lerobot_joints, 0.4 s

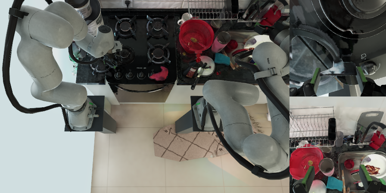R joints -7 -70 -42 -173 -11 158 -32, 352 -612 439, 84 0 -55, 0 -100 -1, 90. L joints -10 15 -15 -155 11 159 -7, 309 245 41, -16 8 -98, -44 -90 0, 75. Camera -249 9 1227, 27 -1 -96, 0 -100 1
{"right_j1.pos": -6.9, "right_j2.pos": -69.7, "right_j3.pos": -41.8, "right_j4.pos": -172.6, "right_j5.pos": -11.0, "right_j6.pos": 158.3, "right_j7.pos": -31.6, "right_grip.pos": 99, "left_j1.pos": -9.6, "left_j2.pos": 14.6, "left_j3.pos": -15.4, "left_j4.pos": -154.9, "left_j5.pos": 11.3, "left_j6.pos": 158.5, "left_j7.pos": -7.2, "left_grip.pos": 82}

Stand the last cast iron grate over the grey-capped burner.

{"right_j1.pos": -6.9, "right_j2.pos": -69.7, "right_j3.pos": -41.8, "right_j4.pos": -172.6, "right_j5.pos": -11.0, "right_j6.pos": 158.3, "right_j7.pos": -31.6, "right_grip.pos": 100, "left_j1.pos": -7.8, "left_j2.pos": 6.5, "left_j3.pos": -19.6, "left_j4.pos": -155.4, "left_j5.pos": 4.2, "left_j6.pos": 151.4, "left_j7.pos": -2.6, "left_grip.pos": 38}
